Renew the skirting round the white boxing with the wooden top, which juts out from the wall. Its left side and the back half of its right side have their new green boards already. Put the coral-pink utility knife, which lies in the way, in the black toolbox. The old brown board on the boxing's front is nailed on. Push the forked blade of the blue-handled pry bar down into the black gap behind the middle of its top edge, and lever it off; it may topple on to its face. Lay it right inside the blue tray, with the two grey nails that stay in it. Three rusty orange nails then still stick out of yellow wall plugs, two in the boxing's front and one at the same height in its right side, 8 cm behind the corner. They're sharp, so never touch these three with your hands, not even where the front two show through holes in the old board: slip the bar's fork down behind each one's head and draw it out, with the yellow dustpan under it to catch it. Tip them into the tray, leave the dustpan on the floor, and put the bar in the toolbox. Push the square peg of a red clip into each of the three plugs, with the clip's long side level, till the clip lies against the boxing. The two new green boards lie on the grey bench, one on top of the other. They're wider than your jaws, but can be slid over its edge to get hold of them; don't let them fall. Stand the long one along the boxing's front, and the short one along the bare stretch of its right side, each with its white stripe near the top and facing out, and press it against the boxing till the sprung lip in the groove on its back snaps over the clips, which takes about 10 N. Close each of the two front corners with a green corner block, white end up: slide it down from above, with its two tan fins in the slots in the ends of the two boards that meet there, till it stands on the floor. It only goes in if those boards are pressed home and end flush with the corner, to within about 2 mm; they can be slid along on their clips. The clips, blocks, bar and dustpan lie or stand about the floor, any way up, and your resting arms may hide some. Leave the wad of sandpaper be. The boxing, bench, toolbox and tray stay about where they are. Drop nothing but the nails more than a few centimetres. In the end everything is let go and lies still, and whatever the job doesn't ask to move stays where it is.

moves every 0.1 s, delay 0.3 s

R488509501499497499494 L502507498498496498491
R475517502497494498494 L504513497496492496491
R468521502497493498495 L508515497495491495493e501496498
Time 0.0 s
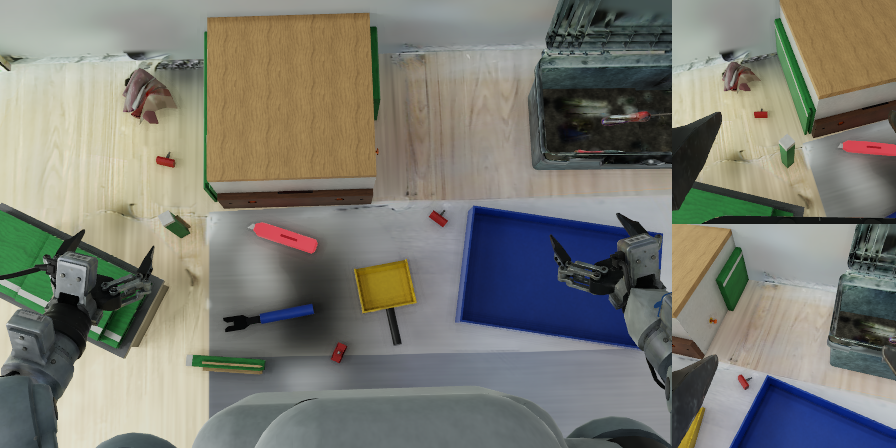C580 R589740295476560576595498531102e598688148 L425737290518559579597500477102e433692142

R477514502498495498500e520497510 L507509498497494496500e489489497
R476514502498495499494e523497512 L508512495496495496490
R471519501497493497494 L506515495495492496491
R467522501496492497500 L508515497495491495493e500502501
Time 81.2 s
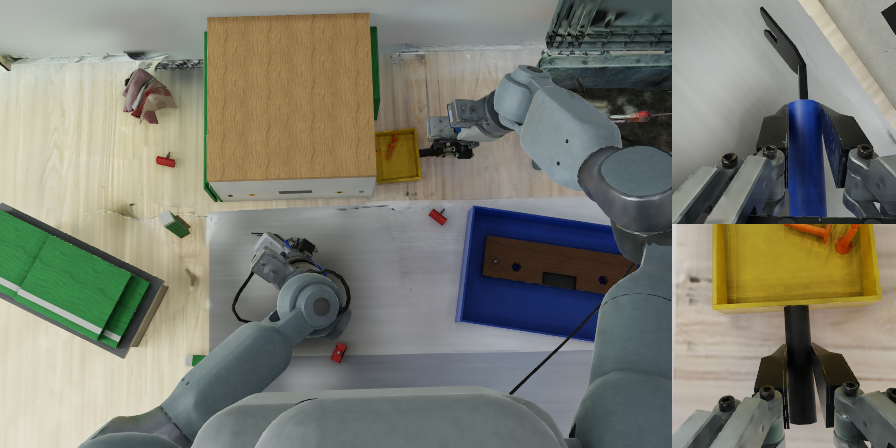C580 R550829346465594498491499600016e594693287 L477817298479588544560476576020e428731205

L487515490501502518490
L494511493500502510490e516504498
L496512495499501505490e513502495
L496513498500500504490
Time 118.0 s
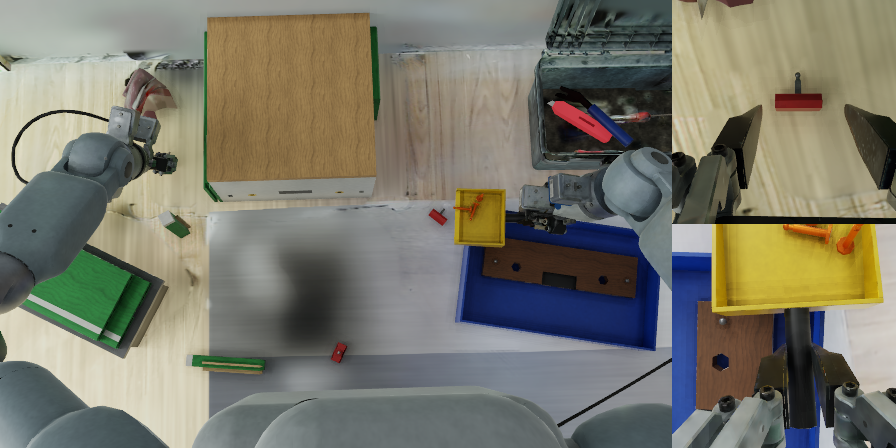C580 R587809307469595501506501600016e638691233 L415823342507595530598500478054e392694251

R519500483
R517500483500502499490
R521499480
R529500475500502499490
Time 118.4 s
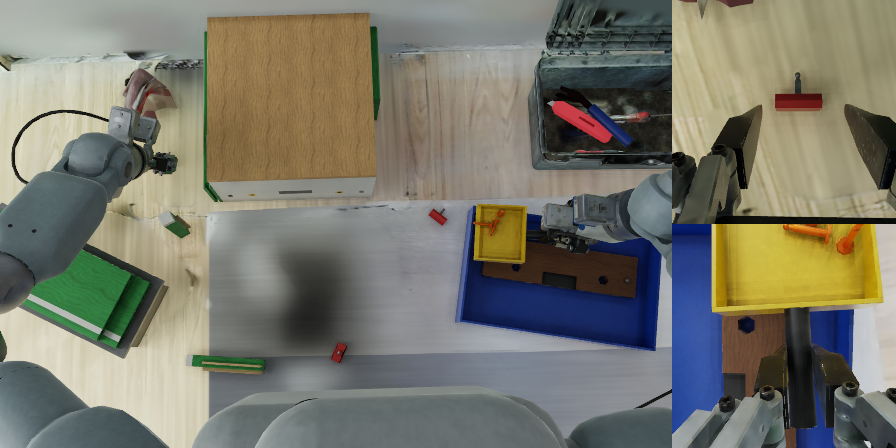C580 R596808299470595502508501600016e642684227 L415823342507595530598500478054e392694251

R519501483
R519501483500502499490
R522499480
R529499475500502499490
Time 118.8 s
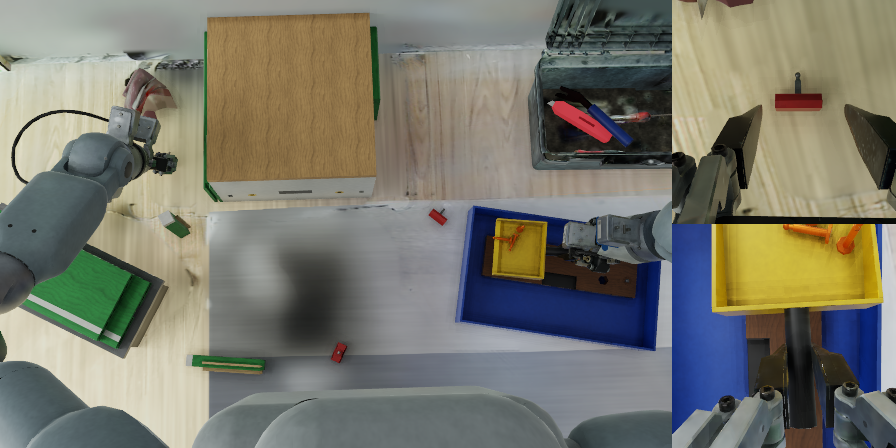C580 R605808291471596503511500599016e646677223 L415823342507595530598500478054e392694251

R519501482
R519502481499502499490
R523501478499503499490
R531500473499503498490
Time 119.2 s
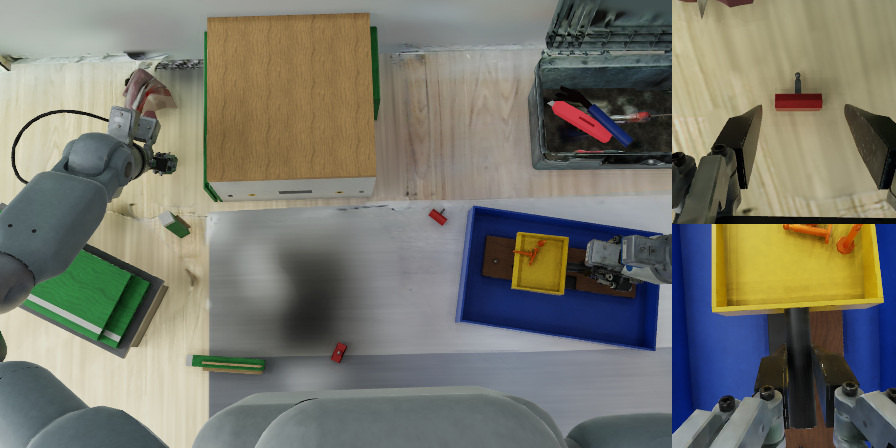C580 R614807284471596504514500599016e648669220 L415823342507595530598500478054e392694251

R522501480
R522501480499501497490
R524498478500501496490
R525497476499500496490
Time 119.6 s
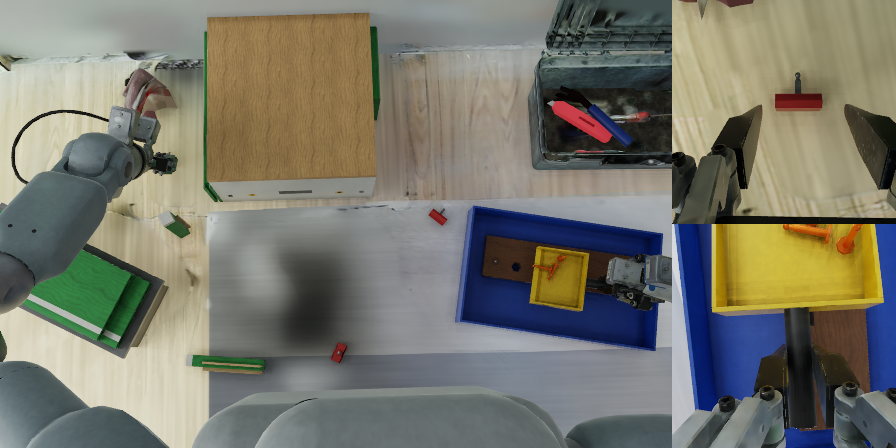C580 R622807276472596505517500598016e649661219 L415823342507595530598500478054e392694251

R511494487498497490490
R499490498498494484490
R485486508500492485490
R483485511500491485490
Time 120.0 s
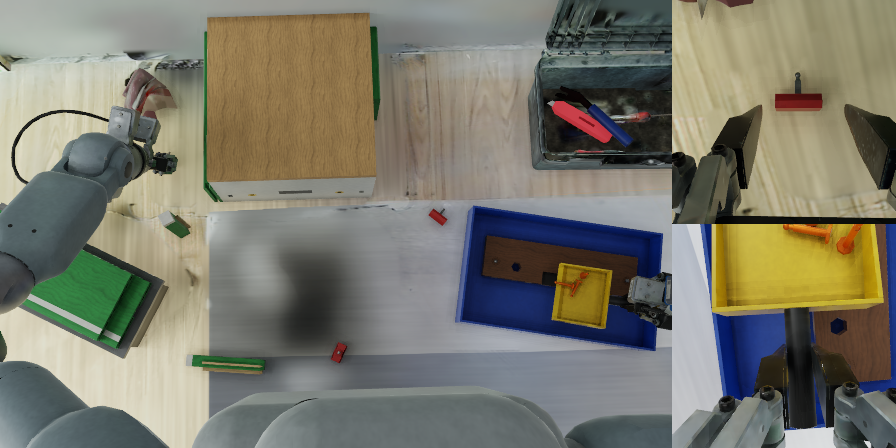C580 R632806268480598504518500598016e650654220 L415823342507595530598500478054e392694251

R484486511499491485490
R481487512499492485490
R481488511500492485490
R481489511501491486490
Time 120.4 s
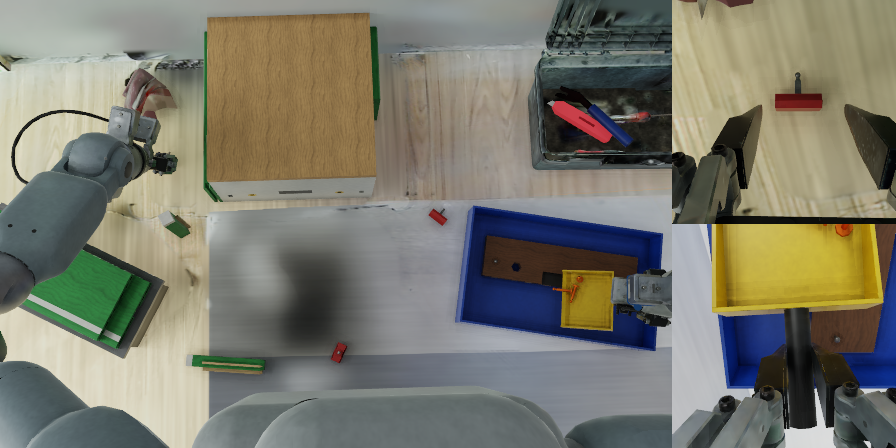C580 R632801269506600500507499600016e650654220 L415823342507595530598500478054e392694251

R480491508502491486490e493540495
R479493505502491485490e485560476
R476495502502491486490
R479496500502492486490e475559476
